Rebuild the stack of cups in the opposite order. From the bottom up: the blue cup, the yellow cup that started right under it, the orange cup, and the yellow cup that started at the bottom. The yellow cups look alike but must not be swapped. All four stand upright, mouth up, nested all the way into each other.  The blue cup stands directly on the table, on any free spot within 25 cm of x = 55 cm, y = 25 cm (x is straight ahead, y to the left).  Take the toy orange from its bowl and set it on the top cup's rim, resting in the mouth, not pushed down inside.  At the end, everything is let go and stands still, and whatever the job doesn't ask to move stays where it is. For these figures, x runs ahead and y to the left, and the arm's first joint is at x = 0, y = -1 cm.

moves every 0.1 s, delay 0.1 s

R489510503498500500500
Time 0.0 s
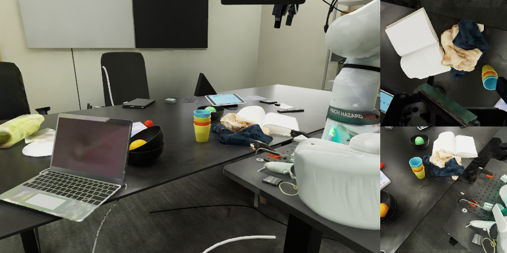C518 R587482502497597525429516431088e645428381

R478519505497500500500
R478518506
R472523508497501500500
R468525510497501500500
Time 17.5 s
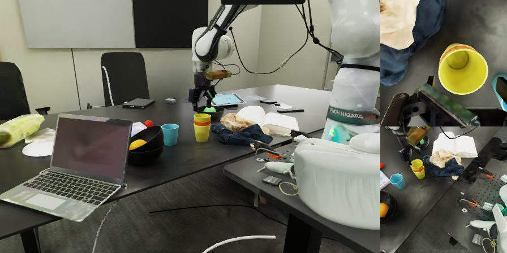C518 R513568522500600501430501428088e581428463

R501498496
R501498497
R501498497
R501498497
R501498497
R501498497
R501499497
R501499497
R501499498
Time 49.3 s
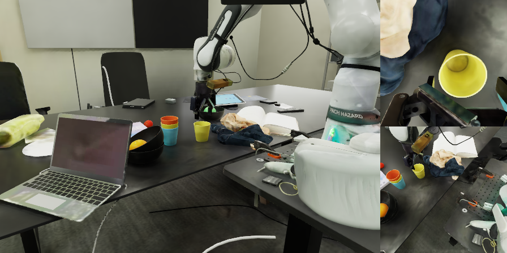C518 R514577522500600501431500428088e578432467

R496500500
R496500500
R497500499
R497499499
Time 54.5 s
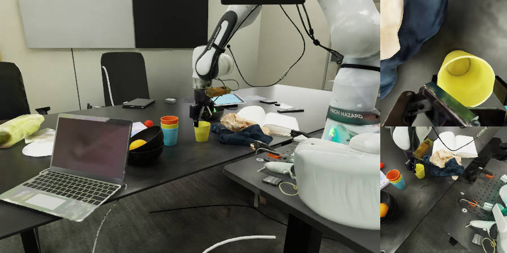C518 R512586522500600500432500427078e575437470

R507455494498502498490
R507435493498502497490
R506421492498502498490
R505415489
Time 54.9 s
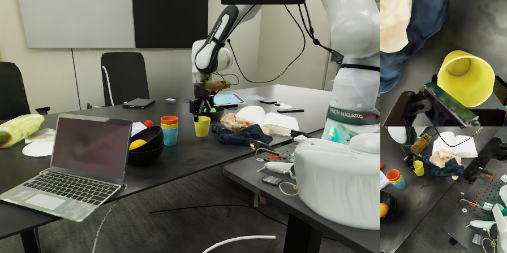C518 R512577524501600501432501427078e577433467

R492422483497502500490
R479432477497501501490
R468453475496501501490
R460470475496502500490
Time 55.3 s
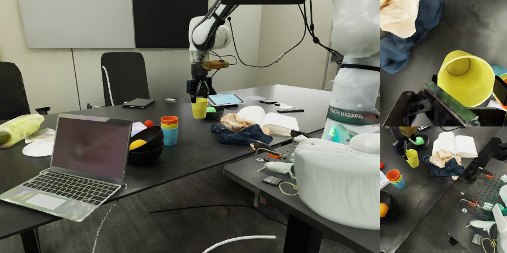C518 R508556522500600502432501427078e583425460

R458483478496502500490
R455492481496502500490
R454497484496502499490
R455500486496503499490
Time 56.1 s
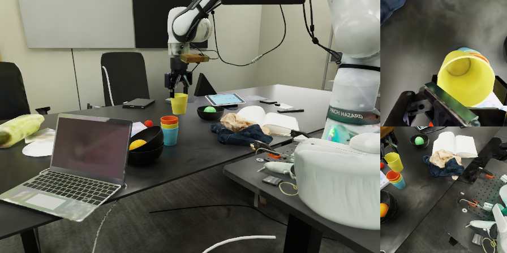C518 R485551514498600501432499427078e576429459

R480501493497502498490
R483500493498502498490
R486500494498502498490
R488499495498502498490
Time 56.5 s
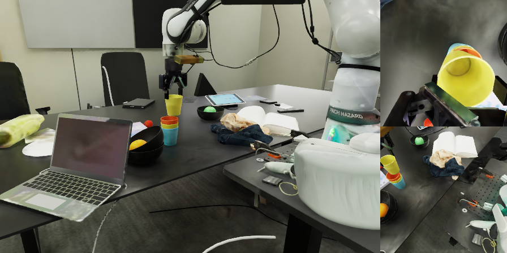C518 R480552513498600500432499427078e573431460

R489499495498501498490
R489498495498501498490
R491498495498501498490
R494498496498502498490
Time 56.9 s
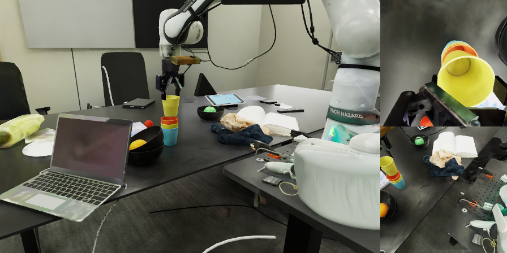C518 R477553512497600500432498427078e571433460

R496498496498502498490
R498497497498502498490
R499497497498501498490
R499496496498501498490
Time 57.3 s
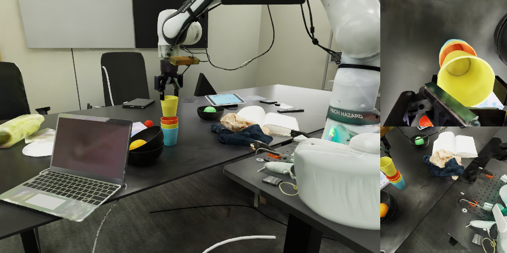C518 R476553512497600500432498427078e570434460

R499497497
R500498497
R500498497
R500498498
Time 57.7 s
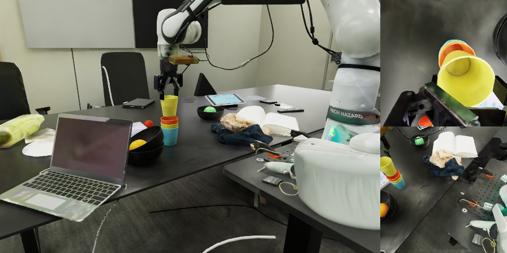C518 R476552512498600500431498427078e570434460

R500498498
R500498498
R500498497
R500498497
R500499498
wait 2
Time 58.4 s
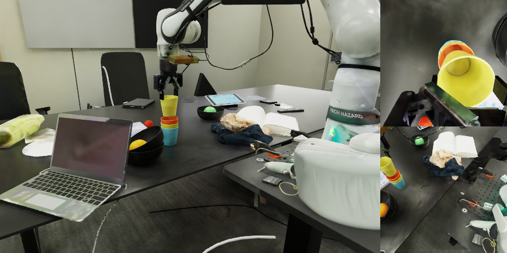C518 R476552511499600499431499427078e570434460

hold
hold
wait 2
R500514500
R500527500
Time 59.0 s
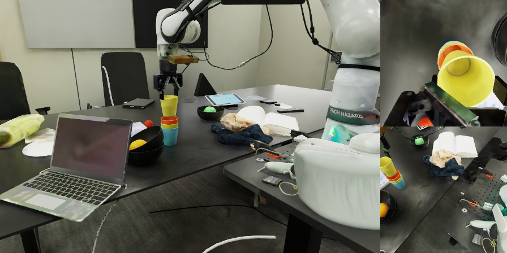C518 R476552511499600499431498428078e570434461

R500536500
R497531501
R496528502
R495523503
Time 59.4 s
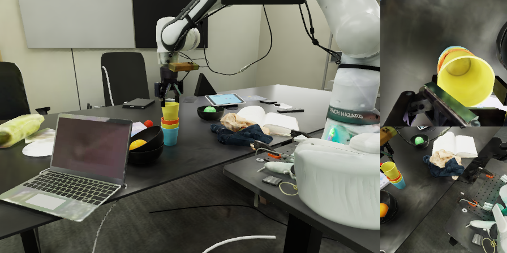C518 R477562510501600497431499428078e567438463

R496520504
R496517504
R497515504
R497513504
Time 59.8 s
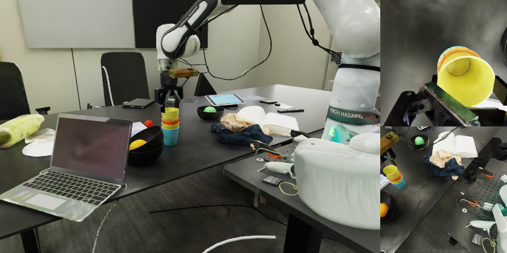C518 R476566510501600497431498428078e566440464

R497512504
R497512504
R497512504
R498510504
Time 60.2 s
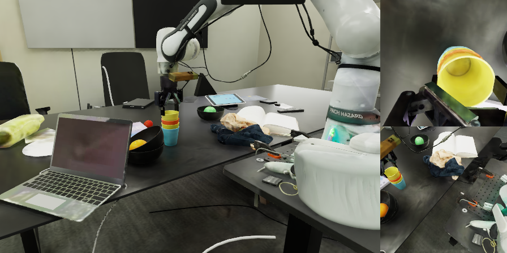C518 R476570510501600497431498428078e565442465

R498507504
R498504504
R498503504
R498503504
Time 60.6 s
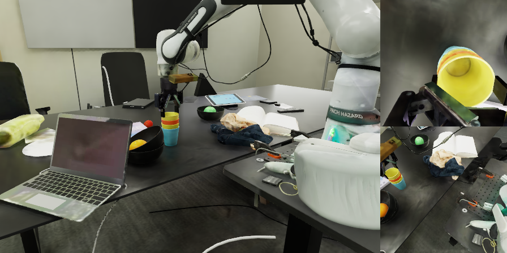C518 R476571510500600497431498428078e564443465

R498502503
R499502501
hold
hold
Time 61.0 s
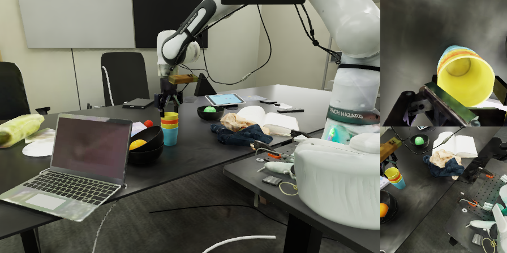C518 R475572512499600498431498428078e564443465

hold
R501500499501500500514
R501500499501500500510
R501488498500500500510
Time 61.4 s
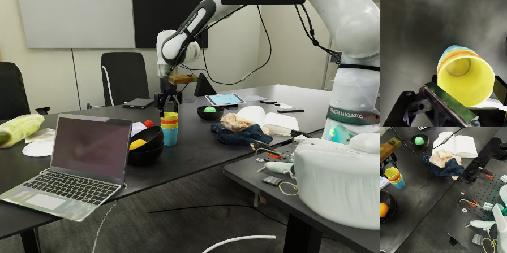C518 R475572512499600498431498428080e564443465

R502475498500500500506
R495461487500494500500
R489448475500488499500
R485452461499484498500
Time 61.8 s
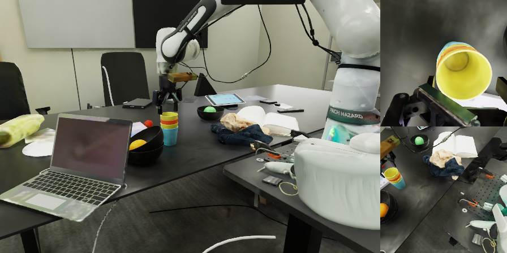C518 R472566511497600500433498426088e565441463

R484461455499482498500
R486473457499483497500
R487485458499483497500
R486491459499483497500
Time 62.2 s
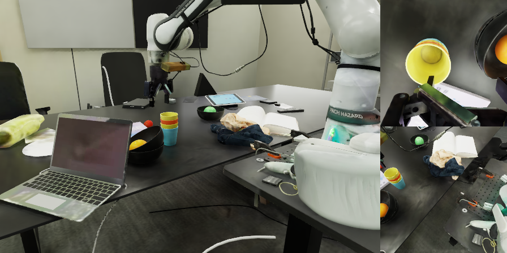C518 R466558499497600500443499418088e565437459

R485493462499483497500
R483494461499483497500
R481497461499483497500
R481500463499483497500
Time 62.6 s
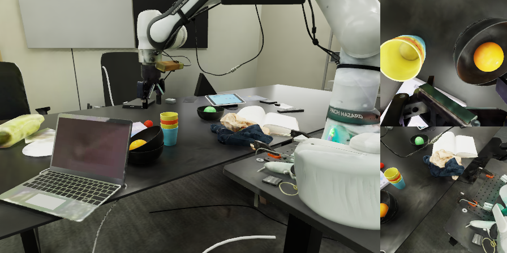C518 R460556487498600501455500411088e563437455

R480507464499483497500
R480512466499483497500
R481515469498484497500
R486511478498488498500
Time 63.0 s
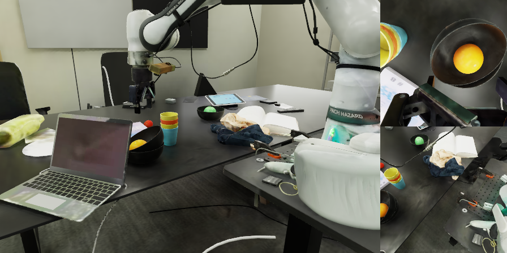C518 R453559476498600501468501405088e559440453

R491514487498489498500
R495514494499490498500
R496515497499490498500
R496514496499491499500
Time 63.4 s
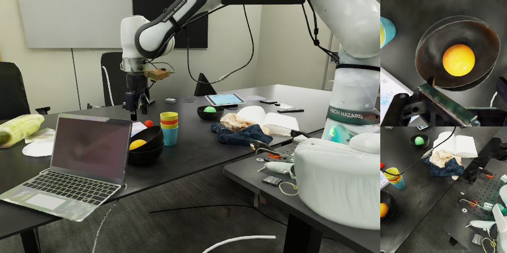C518 R451564471499600501477501403088e555444452

R495512496499492499500
R495509496499493500500
R494507496499493500500
R494507496499493500500
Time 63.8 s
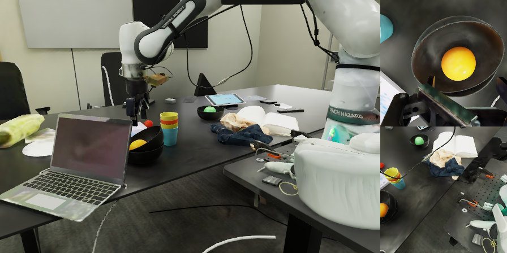C518 R451568471500600501481501402088e554446453

R494507496498493500500
R495506497498494500500
R495503498498495500500
R496500499499496501500
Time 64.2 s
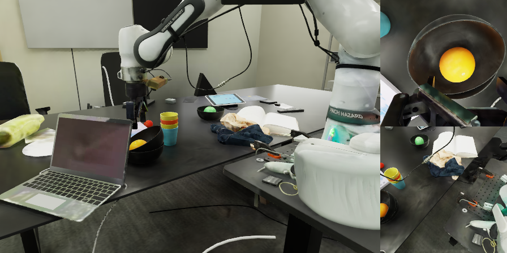C518 R450571470500600501485501401088e553448453

R496498499499497501500
R497497499499497500500
R498498498499497500500
R498498498499497500500
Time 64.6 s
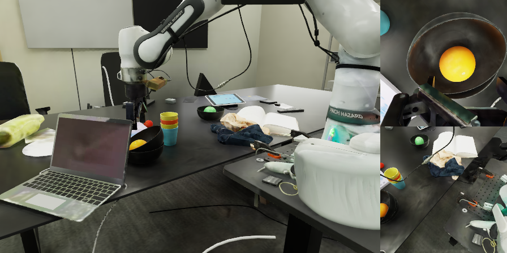C518 R450571470500600501486501401088e553448453

R498498498499497500500
R498498498499497500500
R498498499499497500500
R498498499
R499498500
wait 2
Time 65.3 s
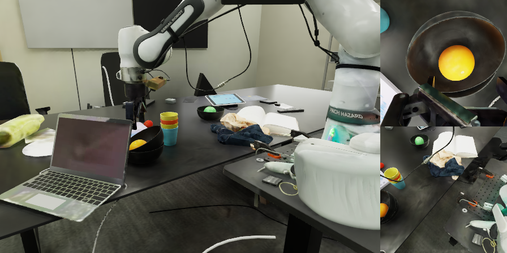C518 R449571470500600501487501401088e552449453

hold
R500514500
R499529501
R499540501
R497537502
R497534504
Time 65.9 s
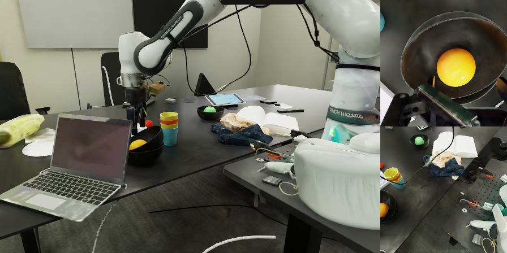C518 R450577469500600500488500401088e551451454

R496527505
R496522505
R496519504
R496516504
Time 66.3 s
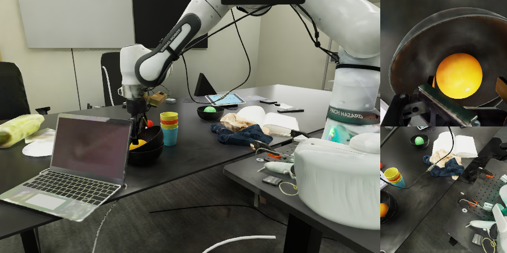C518 R450586469500600499488499401088e548457455

R497514504
R497512504
R497511503
R497510503
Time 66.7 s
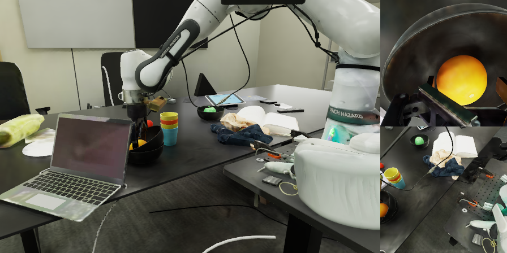C518 R450591470500600499488499401088e547460456

R497510503
R497507503
R498505503
R498502503
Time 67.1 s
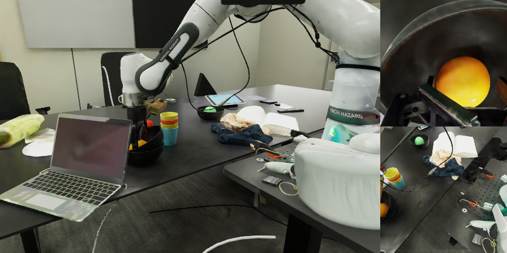C518 R449593469500600499488499401088e547462456

R498501503
R498500503
R499500503
R499501503
R499501503
R499501503
R499501503
R499501503
R499501502
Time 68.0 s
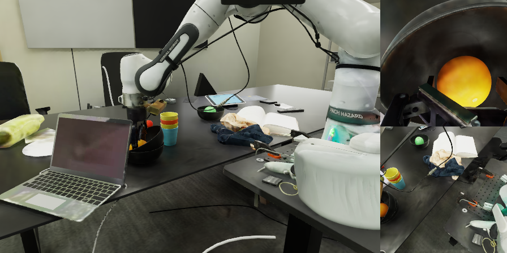C518 R449593470500600499488499401088e546462455

hold
hold
hold
hold
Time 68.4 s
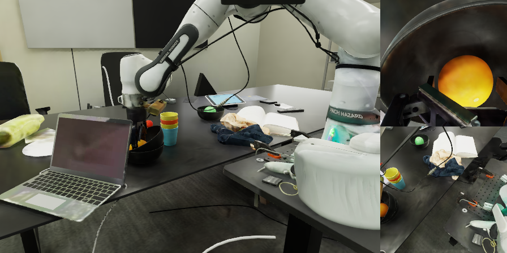C518 R449593470500600500488500401088e546462455

hold
R500499500499500500460
R500499500499500500460
R501499500499500500460
R501499499499500500460
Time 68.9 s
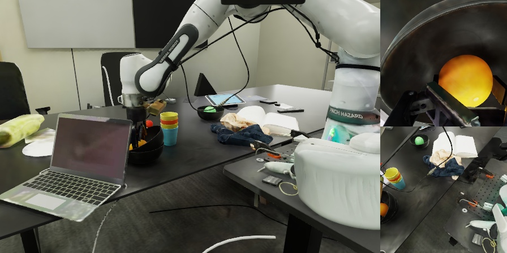C518 R449593470500600500488500401072e546462455

R505488498499500498460
R509477497499500497460
R509453497499500497460
R511431496498500496490
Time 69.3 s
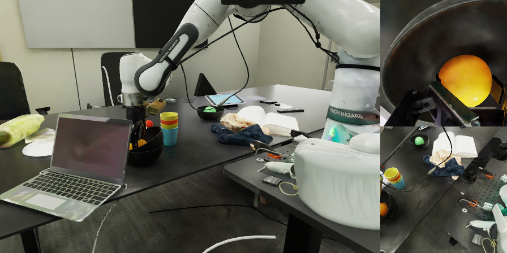C518 R448591471499600501488501401069e547460454

R514414498498500497490
R516431497498500497490
R522432499497500497490
R531450508497500497490
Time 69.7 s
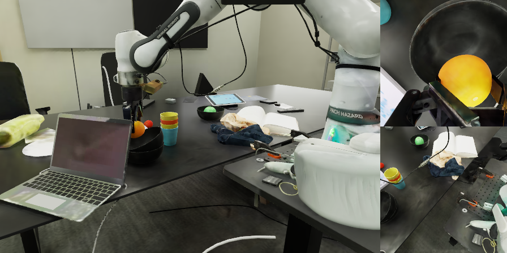C518 R446572473499600502487502401069e551452453

R536461518497499497490
R541468526497499497490
R537477520497499497490
R537483520496499497490
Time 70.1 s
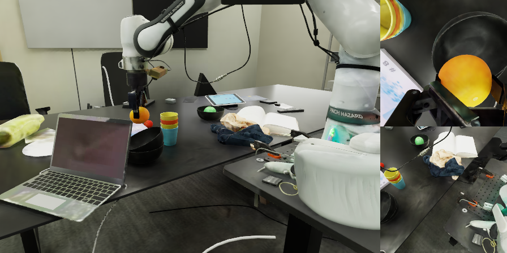C518 R451561482499600503487503401069e556444455

R538487521496499498490
R539489525496499498490
R535490520497499498490
R534491522
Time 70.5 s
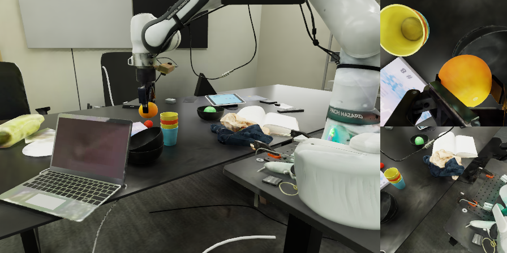C518 R458559490500600502487502401069e560442458

R534492523
R535493525
R531493521
R529493519498500501490
